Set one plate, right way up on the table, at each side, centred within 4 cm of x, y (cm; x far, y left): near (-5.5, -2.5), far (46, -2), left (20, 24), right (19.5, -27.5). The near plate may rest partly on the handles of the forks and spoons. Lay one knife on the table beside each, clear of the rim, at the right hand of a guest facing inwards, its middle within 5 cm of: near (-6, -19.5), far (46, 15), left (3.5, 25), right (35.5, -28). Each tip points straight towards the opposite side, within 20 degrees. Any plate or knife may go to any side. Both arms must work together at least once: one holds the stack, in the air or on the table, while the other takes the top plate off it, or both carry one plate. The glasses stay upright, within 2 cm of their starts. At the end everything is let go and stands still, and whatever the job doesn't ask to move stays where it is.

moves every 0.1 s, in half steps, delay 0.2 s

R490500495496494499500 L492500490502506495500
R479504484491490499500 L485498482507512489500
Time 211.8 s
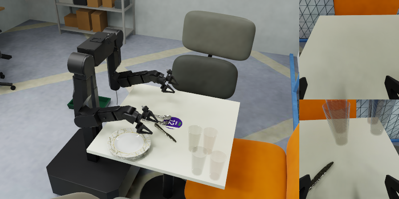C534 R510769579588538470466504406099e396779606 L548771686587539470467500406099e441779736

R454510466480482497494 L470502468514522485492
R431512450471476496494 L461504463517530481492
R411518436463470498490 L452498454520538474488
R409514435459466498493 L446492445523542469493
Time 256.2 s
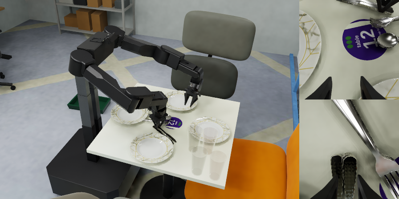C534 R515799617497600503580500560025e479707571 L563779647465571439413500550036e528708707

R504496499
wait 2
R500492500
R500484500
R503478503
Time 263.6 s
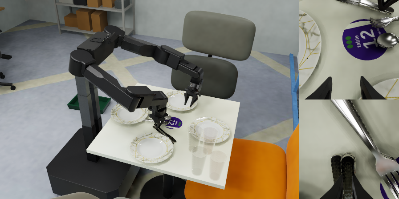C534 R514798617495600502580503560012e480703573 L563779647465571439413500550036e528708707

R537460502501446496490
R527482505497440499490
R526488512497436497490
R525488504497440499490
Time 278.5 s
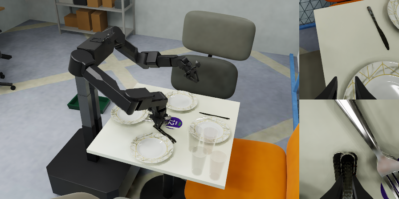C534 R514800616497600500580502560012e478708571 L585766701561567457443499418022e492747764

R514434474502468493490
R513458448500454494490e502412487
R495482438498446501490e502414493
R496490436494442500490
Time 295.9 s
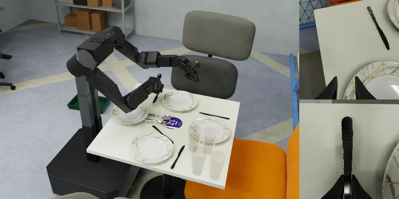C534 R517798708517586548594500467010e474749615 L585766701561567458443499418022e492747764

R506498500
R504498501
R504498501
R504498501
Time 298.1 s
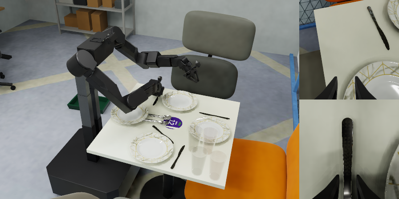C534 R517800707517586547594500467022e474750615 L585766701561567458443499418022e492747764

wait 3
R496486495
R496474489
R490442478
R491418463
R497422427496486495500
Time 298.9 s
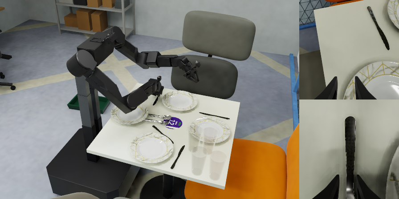C534 R515797706515588546594500467022e474749612 L585766701561567458443499418022e492747764

R499442401490472495500
R507470372483468493500
R510490361478466493500
R505498360477464495500
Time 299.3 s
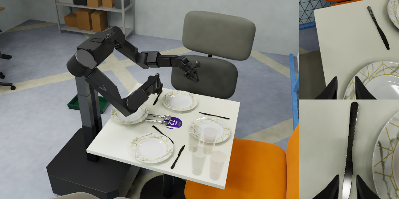C534 R514787688510590542599497484022e475742598 L585766701561567458443499418022e492747764

R500500364477462495500
R500500364475462496505
R501502361475464496505
R504502363475464496500
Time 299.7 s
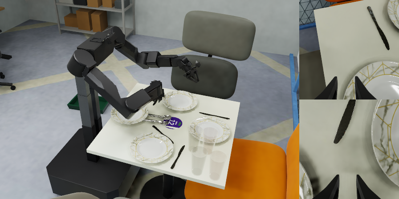C534 R513787661503596529599493514024e476730582 L585766701561567458443499418022e492747764

R508506355473466497500
R508506355473468497500
R506504358475468496500e477474453
R503512378480472499500
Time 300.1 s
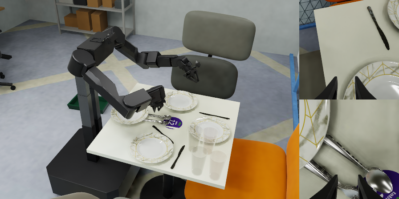C534 R513788635500599512590495544026e474721572 L585766701561567458443499418022e492747764

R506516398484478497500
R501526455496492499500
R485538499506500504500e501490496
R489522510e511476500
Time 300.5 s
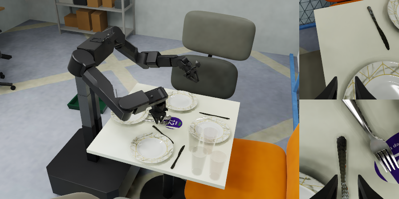C534 R515791613501600498581501558026e471720566 L585766701561567458443499418022e492747764

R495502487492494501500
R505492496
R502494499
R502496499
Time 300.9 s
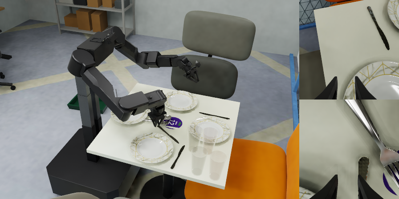C534 R513795615499600500581501559026e471720566 L585766701561567458443499418022e492747764

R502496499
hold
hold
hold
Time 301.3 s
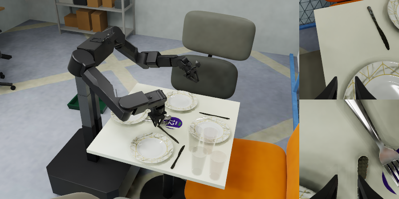C534 R513794614499600500581501559026e471719566 L585766701561567458443499418022e492747764

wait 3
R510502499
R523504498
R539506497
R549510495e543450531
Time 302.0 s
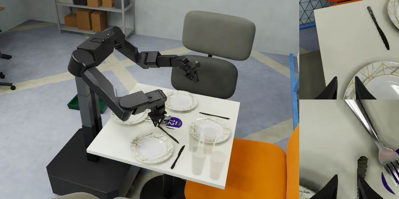C534 R514794614499600501580501560026e472717567 L585766701561567458443499418022e492747764

R534518501e539458531
R516522492
R504528494
R499534496
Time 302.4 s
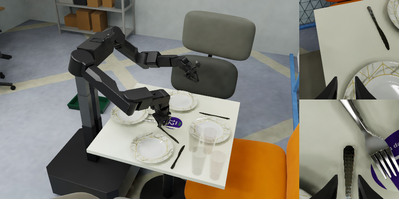C534 R521796614501600501580499560026e477711570 L585766701561567458443499418022e492747764

R498530505
R496528506e512498515
R498520505e511494513
R497510499
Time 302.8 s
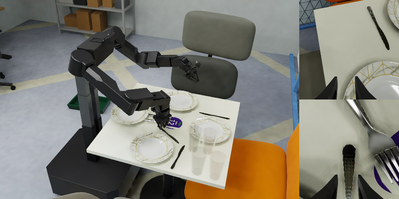C534 R521800613501600501581499559026e478711571 L585766701561567458443499418022e492747764

R503504501
R504504501
R503504501
R503504501
R503504501
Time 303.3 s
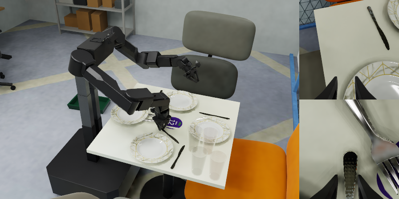C534 R520801613500600500580501560026e478711572 L585766701561567458443499418022e492747764

hold
hold
hold
hold
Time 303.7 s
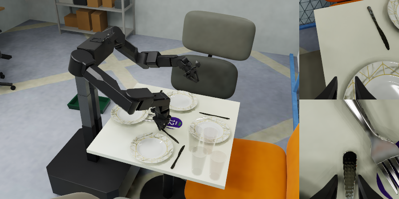C534 R520801613499600500581501559026e479711573 L585766701561567458443499418022e492747764

R501496502
R501486502
R503478503
R506472504
R508476506
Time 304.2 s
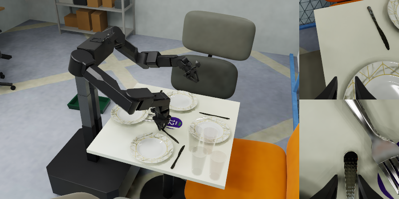C534 R520801613498600498581502559026e479710573 L585766701561567458443499418022e492747764

R505484509e501484497
R501498510e504488501
R500508500
R498516501
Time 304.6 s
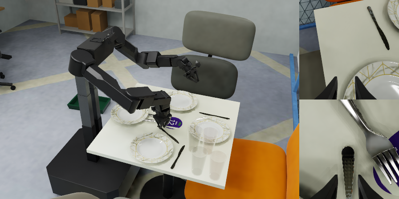C534 R521798613499600499582501558026e479709573 L585766701561567458443499418022e492747764

R497518503
R499510504
R498508505
R497508503
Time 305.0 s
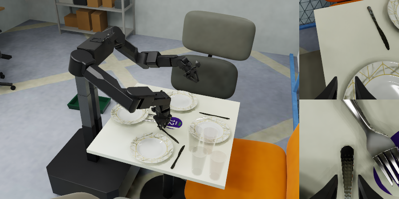C534 R522800613500600499581501559026e480708573 L585766701561567458443499418022e492747764

R495508504
R495506504
R495504504
hold
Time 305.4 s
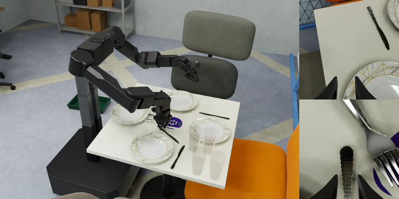C534 R521800613499600499581501559026e480708573 L585766701561567458443499418022e492747764

hold
hold
R501500502499500498474
R501500502500500500474
R498500505503500501487
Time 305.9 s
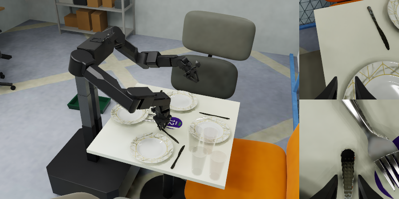C534 R521801613500600498581501559013e480709573 L585766701561567458443499418022e492747764

R499500504502500499490
R499500503500500500490
R500500500500500500490
hold
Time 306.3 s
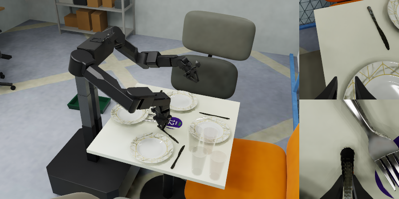C534 R521801613500600499581501559011e480709573 L585766701561567458443499418022e492747764

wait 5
R500486500
R500474500
R499450503
R496432501
R465432498506488492490
R430448489509480488490e452458426
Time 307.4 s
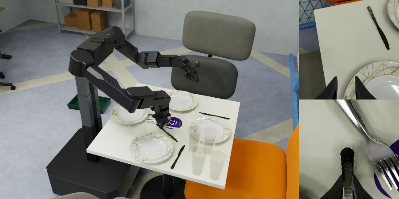C534 R519796616497600499580503559011e478707570 L585766701561567458443499418022e492747764

R382474491511474494490e436474417
R364488493507468495490
R362494505511466494490
R355500503511468494490
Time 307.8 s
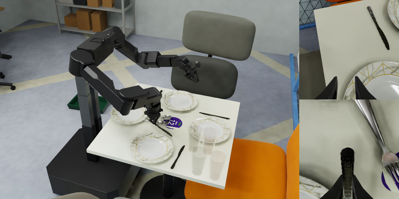C534 R503789614505600506571493570011e469704559 L585766701561567458443499418022e492747764

R348504503511468496490
R350500503511468496490
R353496504511468496490
R351496504511468496490
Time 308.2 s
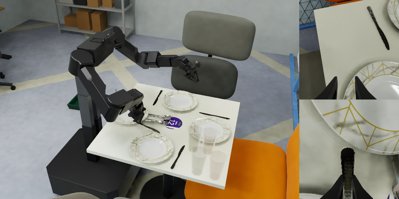C534 R479789614510599513554483582011e455705548 L585766701561567458443499418022e492747764

R347496506511470500490
R346496504511470500490
R382516504509478501490e435524479
R407538501506486506490e447538487
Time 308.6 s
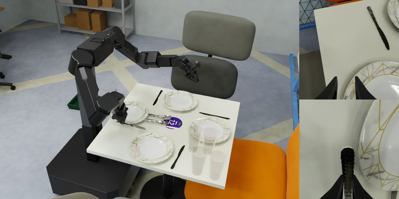C534 R454790615513597522533475591011e442708541 L585766701561567458443499418022e492747764

R450548503503494503490
R475544494
R497534486
R501528485e483518500
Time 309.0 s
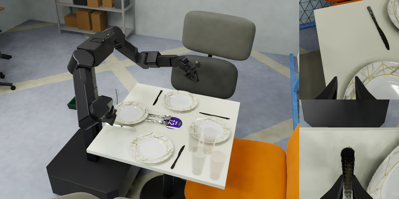C534 R442796617509596528527471592011e435713539 L585766701561567458443499418022e492747764

R499514490e482512498
R500506494
R507500491
R509500488
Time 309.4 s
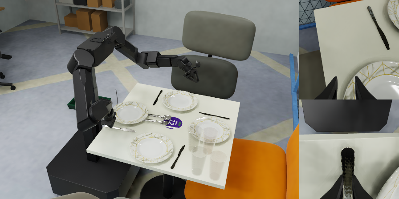C534 R441800617508596527528472592011e434716540 L585766701561567458443499418022e492747764

R509500488
R509500488
R509500488
R507500491
R504500494
hold
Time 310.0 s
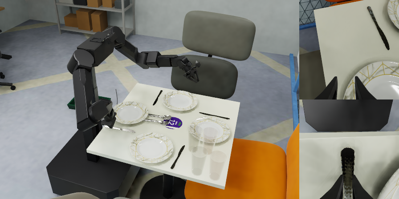C534 R442800616509596526528472592011e433716540 L585766701561567458443499418022e492747764

hold
hold
R500500500500500500514
R500500500500500500513
R500500500500500500511
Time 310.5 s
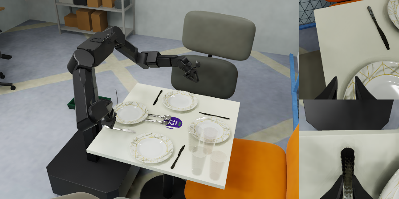C534 R442800616509596526528472592012e433716539 L585766701561567458443499418022e492747764

hold
hold
hold
hold
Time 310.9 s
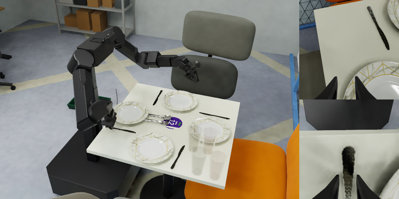C534 R442800616509596526528472592022e433715539 L585766701561567458443499418022e492747764

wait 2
R499488498
R498478494
R495446491
R489422493
R500406481506498498500
R507408461e425412469
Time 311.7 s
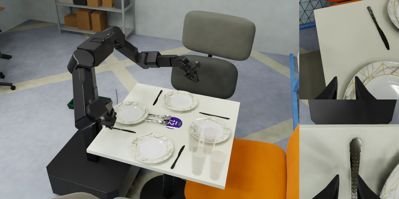C534 R442793611509597524530475592022e428708537 L585766701561567458443499418022e492747764

R522420431e396402471
R528432418
R531444415
R525460417
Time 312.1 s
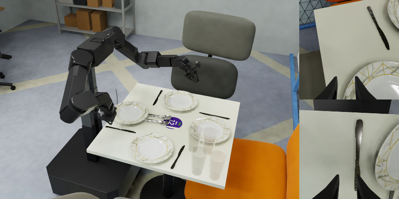C534 R446776600508596527527472592022e413692532 L585766701561567458443499418022e492747764

R517478441
R513488459
R501498485e484504502
R499502492e489508500
